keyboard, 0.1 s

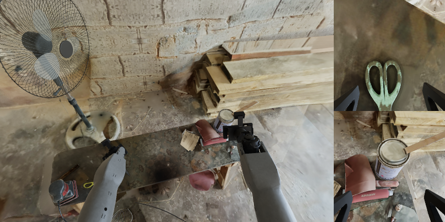R 347 724 446, 8 60 79, 99 -16 2, 89. L -301 932 373, -31 89 33, 72 0 69, 77. Base. Camera 978, 0 80 60, 100 0 0

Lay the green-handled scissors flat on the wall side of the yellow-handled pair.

L> f1 s1
